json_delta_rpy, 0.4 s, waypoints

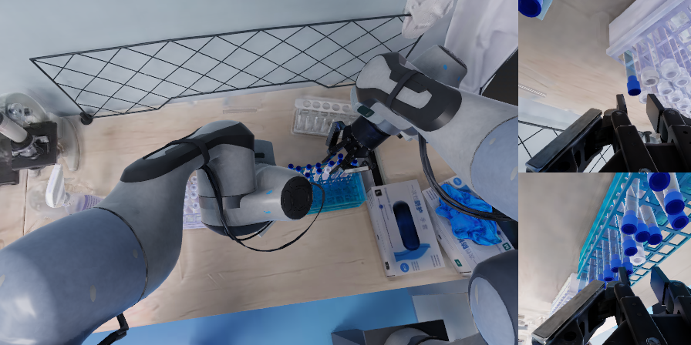R 457 -182 136, -22 53 -82, -92 -40 -1, 29. L 467 77 130, 44 37 -82, -65 76 0, 27. Camera 171 30 979, 33 -4 -94, -14 -99 0

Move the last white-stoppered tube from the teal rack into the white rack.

{"right": {"position": {"x": -1.3, "y": -1.8, "z": -6.0}, "rotation": {"roll": -0.5, "pitch": 0.1, "yaw": -0.5}}, "left": {"position": {"x": 0.5, "y": -0.3, "z": -3.5}, "rotation": {"roll": 0.1, "pitch": 0.0, "yaw": -0.1}}}
